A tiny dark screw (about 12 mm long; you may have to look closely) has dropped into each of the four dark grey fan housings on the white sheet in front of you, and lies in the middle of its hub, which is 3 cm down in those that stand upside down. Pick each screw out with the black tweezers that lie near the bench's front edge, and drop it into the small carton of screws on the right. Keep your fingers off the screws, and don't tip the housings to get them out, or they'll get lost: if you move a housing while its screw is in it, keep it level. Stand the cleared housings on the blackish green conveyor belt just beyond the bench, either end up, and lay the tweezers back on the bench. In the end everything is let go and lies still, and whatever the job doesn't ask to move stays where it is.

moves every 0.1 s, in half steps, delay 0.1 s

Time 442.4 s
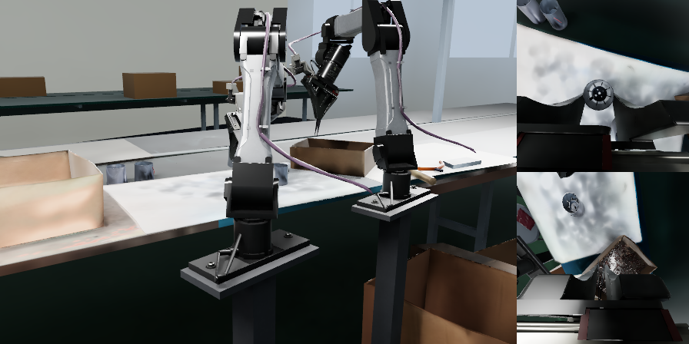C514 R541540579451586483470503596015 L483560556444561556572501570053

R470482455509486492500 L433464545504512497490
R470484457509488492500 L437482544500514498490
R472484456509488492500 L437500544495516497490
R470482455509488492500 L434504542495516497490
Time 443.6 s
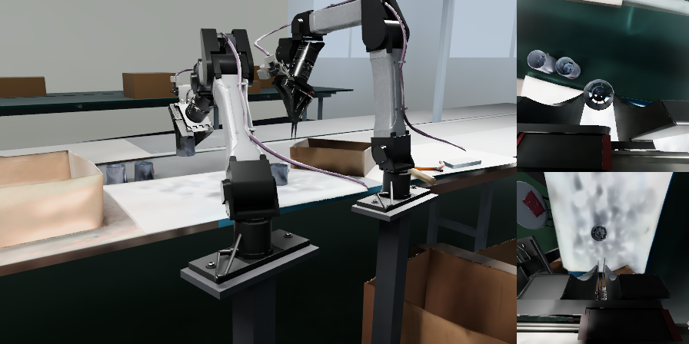C514 R523540559463589473446503584015 L447558575449563559576500565053

R475484460509492496500 L455532530498514498490
R477486463509492496500 L465536522498514498490
R480488467509492496500 L475534519500512498490
R483488471510494498500 L481526518500510498490
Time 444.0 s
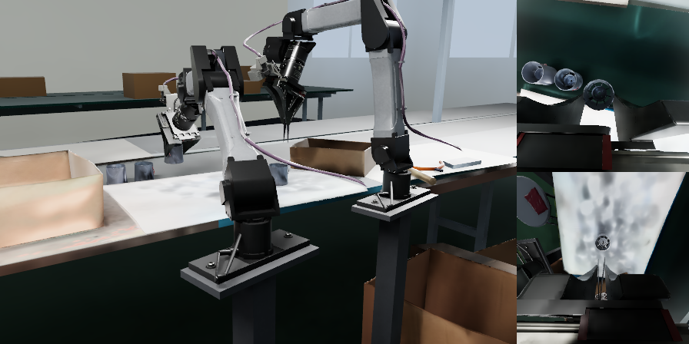C514 R517540552467590471439503579015 L438565579451564559578501563053

R490492477508496499500 L486526515502508498490
R495492483508498499500 L492522512502508500490
R495490485508498499500 L494520509502508500490
R498488488508500499500 L495518507502506500490
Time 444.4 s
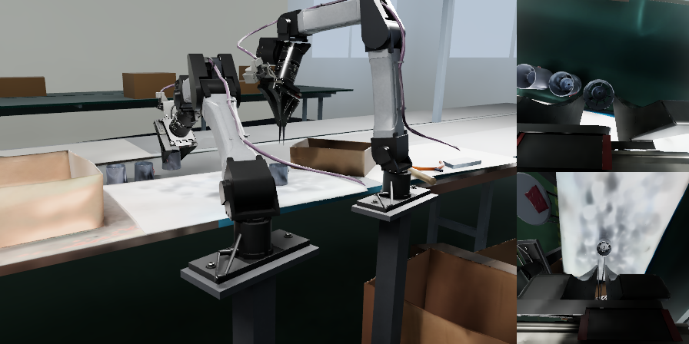C514 R514541549469590470436503577015 L436569581452564560579501562053

R501488492508500499500 L496524503500506498490
R501488496508502501500 L496526501500506498490
R501488496508502501500 L498530498498506498490
R503488493508502501500 L497532496498506498490
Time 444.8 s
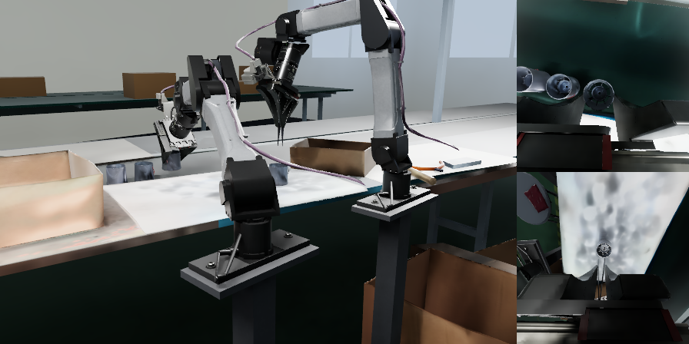C514 R513542548469590471436503576015 L436570582452563561579500561053

R503486493508500501500 L499536494495506497490
R503484495508500501500 L501542492493504497490
R503482495508500501500 L500540490493504497490
R504486497506502501500 L501534492495504497490
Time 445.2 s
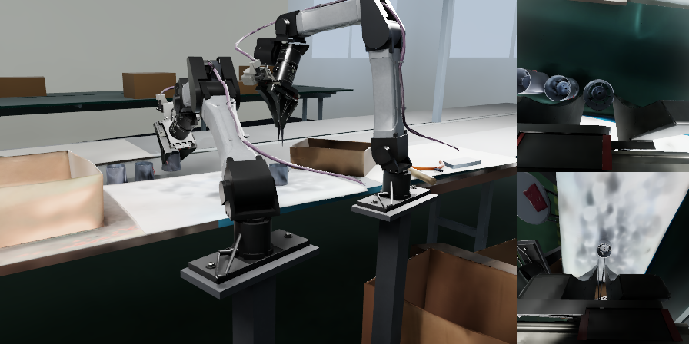C514 R513541548469591472435501576015 L436571582453563562579500561053

R502490500 L501528492495504497490
L501528492495506497490
L501528492495504497490
L501528492495504497490
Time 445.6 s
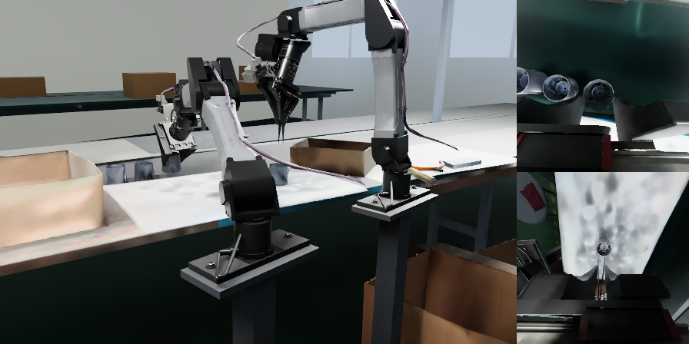C514 R514540548469591474436500577015 L436572582453563562579500561053

L499524492495504497490
L499516494
L500508498
hold
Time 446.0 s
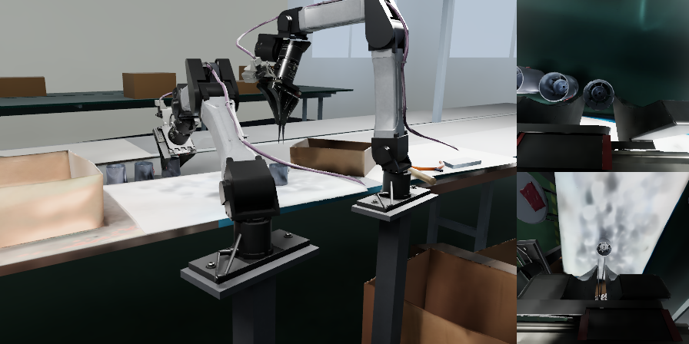C514 R514540548469591474436500577015 L435575581454565561580500560053

hold
hold
hold
L500498500500500502520
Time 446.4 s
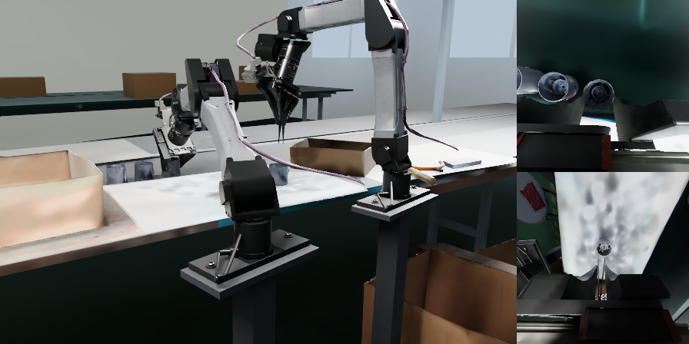C514 R514540548469591474436500577015 L436575581455565561580500560053

L500498502500500502520
R497504505 L502500500500500500514
R495508507
R494526509 L504498497
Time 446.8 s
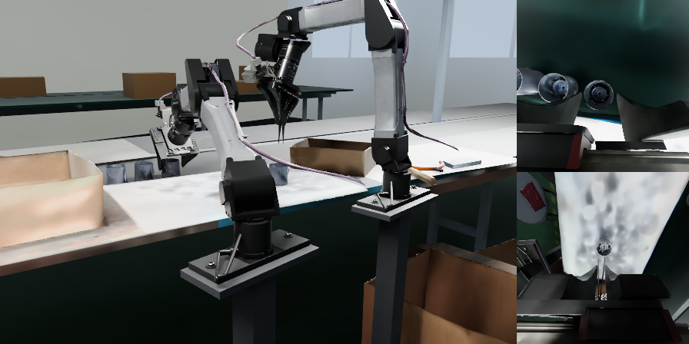C514 R514540548469591474436500577015 L435575582455564562580500559072

R492542514 L503496495
R499562508 L508480490
R505572503495500493500 L512462486
R508560501495500493500 L519428480
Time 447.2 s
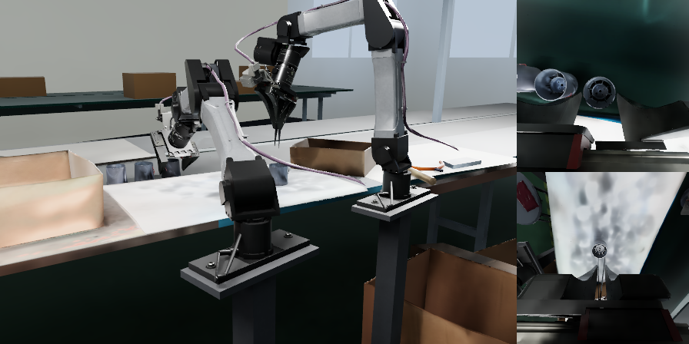C514 R512544549466591476436496577015 L436579580455567559580501559072

R510546500495500493500 L525384479511500502500
R508532501495500495500 L525356479513500504500
R508526501495500495500 L527350479515498503500
R508524501495500495500 L526370485513498504500
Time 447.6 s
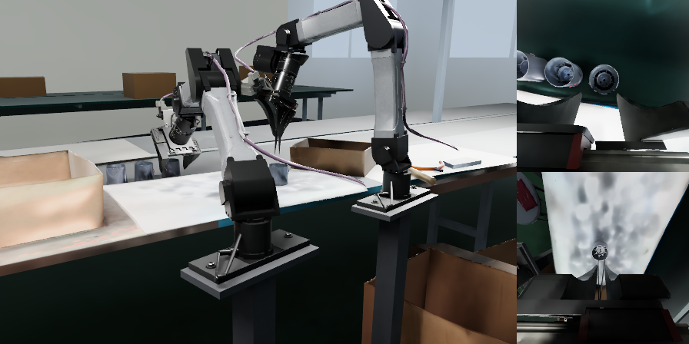C514 R512548549467591476436497577015 L438572574456568558580501559072

R508524501495500495500 L526396485511498504500
R508524501495500495500 L519424491509498503500
R508524501495500495500 L513440492507496503500
R504522501 L507442495509496503500
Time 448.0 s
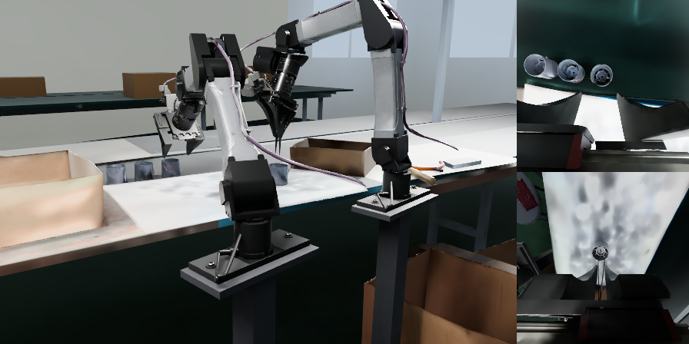C514 R512550549469591474436499577015 L441564572456567560581501558072

R502516502 L506442497509496503500
R500522502 L506438499509496503500
R500532502 L504436501511496504500
R502538500 L504434501511496504500
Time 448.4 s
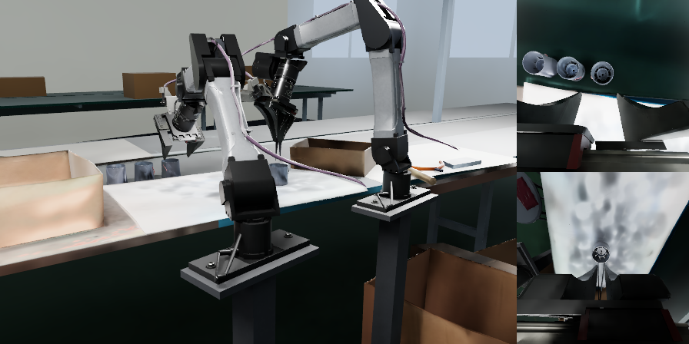C514 R512553549469591474436500577015 L441565571457568559581501558072

R504538499 L505438503511496504500
R504532499 L502458502509498503500
R504526499 L500486500
R502522500 L500508498
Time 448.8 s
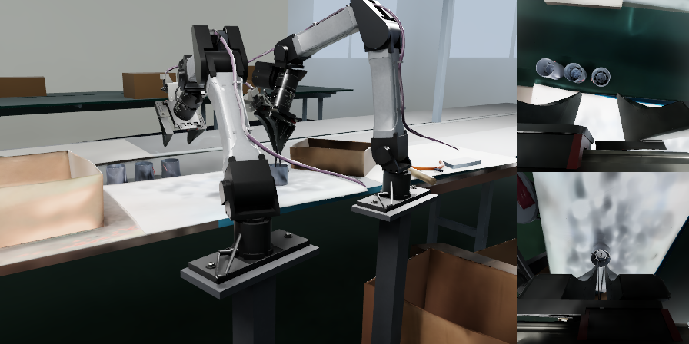C514 R512559549469591474436500577015 L442555572454564562580499559072

R502520500 L500514498
R502516500 L500512498
R502516500 L498510500
R502516500 L498508500
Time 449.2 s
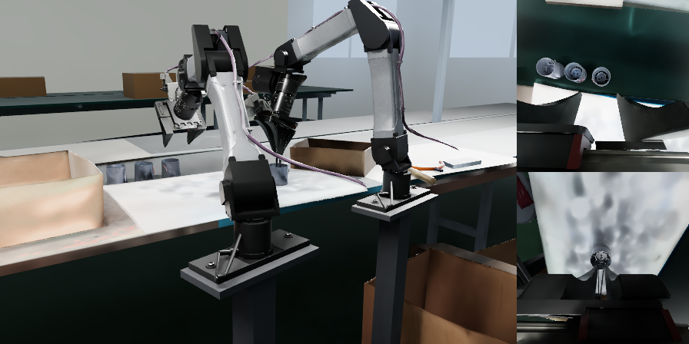C514 R512561549469591474436500577015 L442556572454564562580500560072

R502514500 L498508500
R502510500 L498508500
R502506500 L498506500
R502504500 L498506500
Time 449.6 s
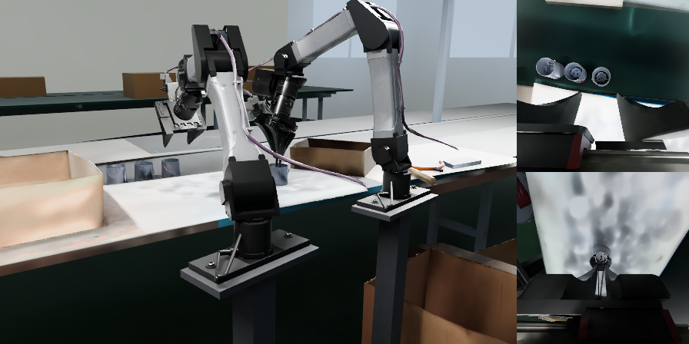C514 R512563549469591474436500577015 L442556572454564562580500560072

L500506500
L500506500
L500506500
L500506500
L500506500
L502506502
L502506502
L500506500
L500506500
L500506500
L500506502
L500506500
L500506500
L500504502
L500506502
L500504502
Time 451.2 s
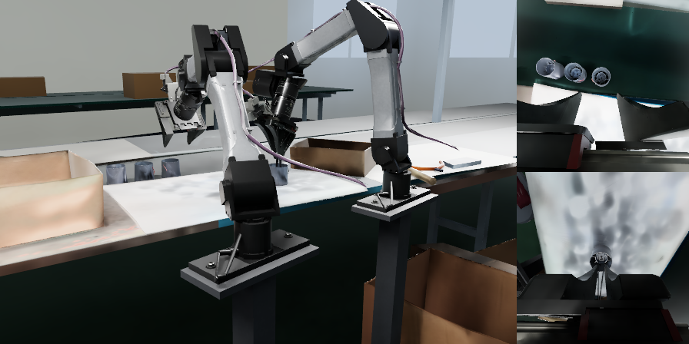C514 R512563549469591474436500577015 L442556572455564562580500560072

hold
L500494502
L500494502
L500494500
L500494502
L500494502
L500494502
R500498500500500500493 L500494500
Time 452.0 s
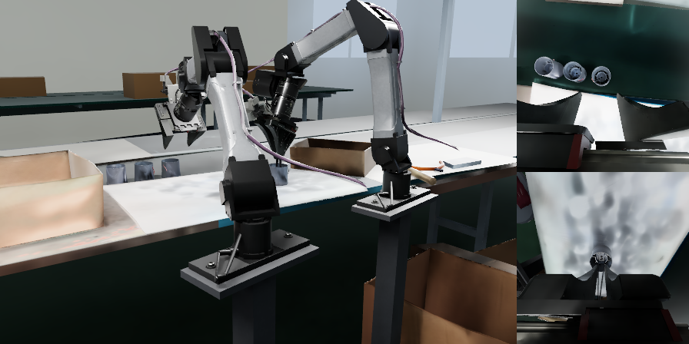C514 R512563549469591474436500577015 L442557572455565561580500560072

R500498500500500500493 L500494500
R498498502 L500494500
L500494502
R498496502 L500494500
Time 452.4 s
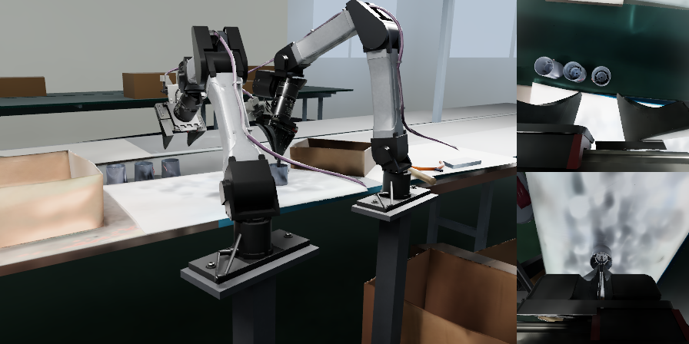C514 R512563549469591473436501577007 L442557572455565561580500560072

R498494502502500502500 L500494500
R496482503505500505500 L500496500
R497470505508500509500 L500496500
R495448505513500516500 L500496500
R493426505518500523500 L500496500
R495408505523500526500 L500496500
R496406503523500526500 L500496500
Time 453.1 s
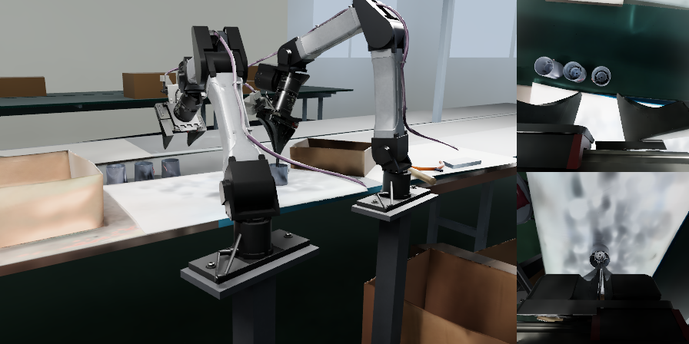C514 R512558549464591477436494577007 L442557572455565561580500560072

R500418500521500525500
R502428500518500521500 L500496500
R504446499513500516500
R504462501510500510500 L500496500
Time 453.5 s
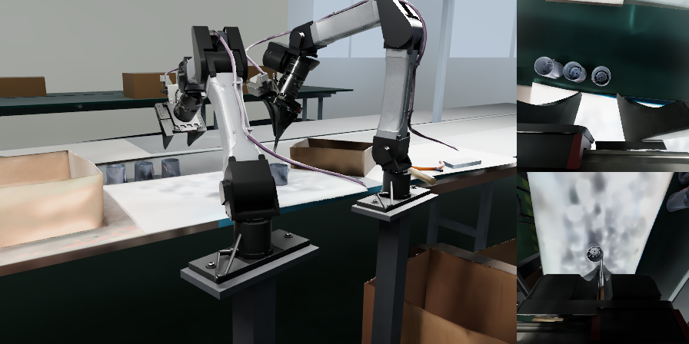C514 R512547550454588486438479575007 L442557572455565561580500560072

R507476507507500507500
R510478510507500505500
R510480510507498505500
R508478511507498505500 L500496500
